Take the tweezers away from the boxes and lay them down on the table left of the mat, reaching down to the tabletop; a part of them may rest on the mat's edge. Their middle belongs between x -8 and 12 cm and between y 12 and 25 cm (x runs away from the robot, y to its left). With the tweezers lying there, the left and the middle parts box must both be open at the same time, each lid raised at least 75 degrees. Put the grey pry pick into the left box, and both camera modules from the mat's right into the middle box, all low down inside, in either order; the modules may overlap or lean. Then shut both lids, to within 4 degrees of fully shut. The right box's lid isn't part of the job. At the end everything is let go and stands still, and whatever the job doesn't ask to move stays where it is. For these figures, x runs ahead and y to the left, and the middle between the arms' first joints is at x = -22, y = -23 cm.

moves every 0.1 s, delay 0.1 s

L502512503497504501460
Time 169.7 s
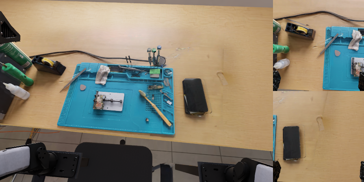C564 R591562302503588547600501492094 L414562316502588548600501495094

L505525506495508501460
L507538510492512502460
L510543514492515502477
L511540516493517502487
L512540517494518503500
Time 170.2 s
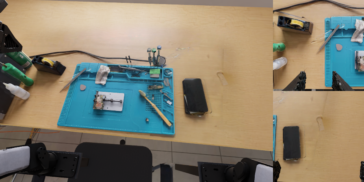C564 R591562302503588547600501492094 L415574317504592538599501486033

L512539517495519503500
L513539516495518503500
L512540515494518503500
L512541515494518504500
L511541514494518504500
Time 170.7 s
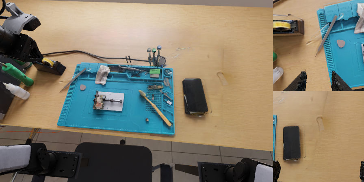C564 R591562302503588547600501492094 L418590322507596527594502467032

L510542513494518505500
L509543513494518506500
L509542512494517506500
L509543512494517507500
L508543511494517507500
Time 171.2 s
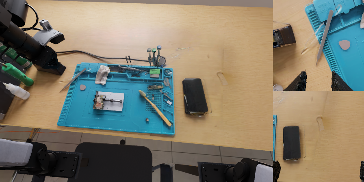C564 R591562302503588547600501492094 L422606327506598517586503449032

L507541510494517507500
L505530506496513505500
L504526503497510504500
L503523501497508503500
L503525500497507503500
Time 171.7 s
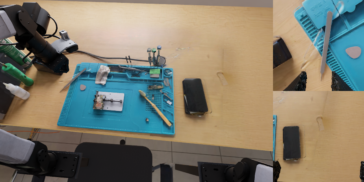C564 R591562302503588547600501492094 L424618331502599512577506437032

L503525498496506503500
L503522497496505502500
L503517498497505502500
L503516497497504502500
L503516495496504502500
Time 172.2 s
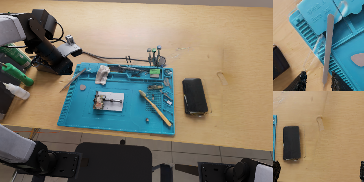C564 R591562302503588547600501492094 L424624332501599511574507434032

L503517495496504501500
L503517494495504501500
L503514494496504501500
L503511494496503501500
L503509493496503501500
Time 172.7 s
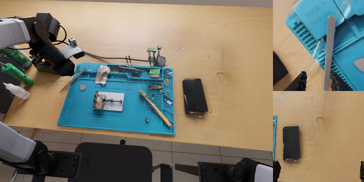C564 R591562302503588547600501492094 L424627333500599511573508432032

L503508493496503501500
L502508492496502501500
L502508492495502500500
L502507492496502500500
L501504494497501500500
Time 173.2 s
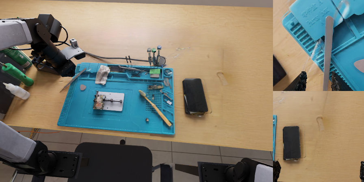C564 R591562303503588547600501492094 L425629332499600510572507431032

L501501496
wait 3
L500507496497500500500
L501515493494499500500
L501519492492499500500
L501519491492499501500
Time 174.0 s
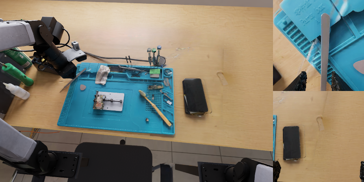C564 R591562303503588547600501492094 L425632331499600506572505430032

L500516492493499501500
L500513493494499501500
L499509494496498500500
L499505496497498500500
L499504496
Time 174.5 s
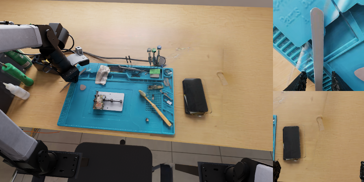C564 R591562303503588547600501492094 L426636330499600500571501430032

L499504496
L499504496
L499505496497498500500
L499505496497498500468
L499504496497498500468
L499505496497498500488
L499505496498499500492
L499505496498499500492
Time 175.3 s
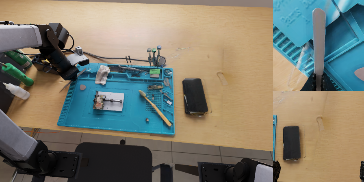C564 R591562303503588547600501492094 L426636330499600500571501430008

L499504496498499500492
L498492495
L496480494
L486474486497501501492
L475468480497502502492
L478469486500502502492
L472470484502504503492
L470475481502506503492
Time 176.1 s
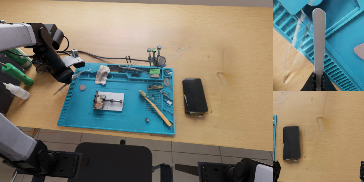C564 R591562303503588547600501492094 L421634324497600493571497430008

L468480477501507503492
L471482479501506503492
L476486484502506503492
L481488487503506502492
L483490490503505502492
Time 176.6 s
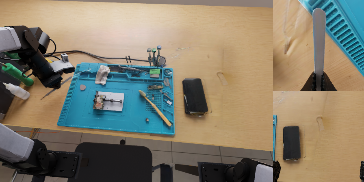C564 R591562303503588547600501492094 L411633317495599490568496427008

L484489494505505502492
L486488499506504502492
L488488501507504502492
L488488504508503502492
L488489504508503503492
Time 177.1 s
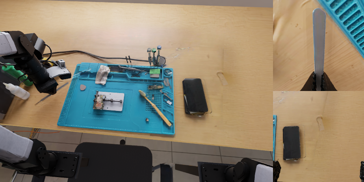C564 R591562303503588547600501492094 L407634311494599486566493425008

L487489504508502503492
L489487506508502502492
L491486508509502502492
L493485509509501502492
L494485509509501502492
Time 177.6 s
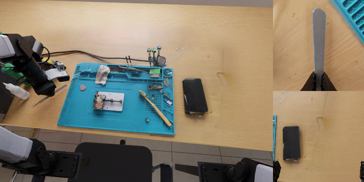C564 R591562303503588547600501492094 L405635310493599485565494424008

L494485509508501502492
L495486508508501502492
L495487507507501501492
L497492505505500501492
L498497502
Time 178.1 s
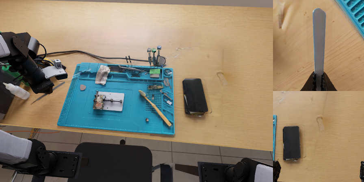C564 R591562303503588547600501492094 L404632312491599492564499423008

hold
hold
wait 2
L500507500
L500514500
L500518500
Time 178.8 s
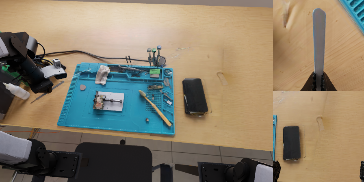C564 R591562303503588547600501492094 L404632312491599493564501423008

L500519501
L500515502
L500512502
L500509501
L500508499
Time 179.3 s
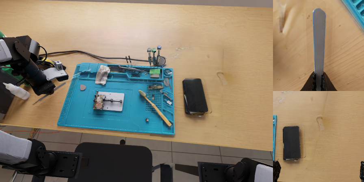C564 R591562303503588547600501492094 L404635313491599495564503423008

L500508498497500499492
L500508498497500499492
L501506498497500499516
L501502500498500500516
L501486501500500500513
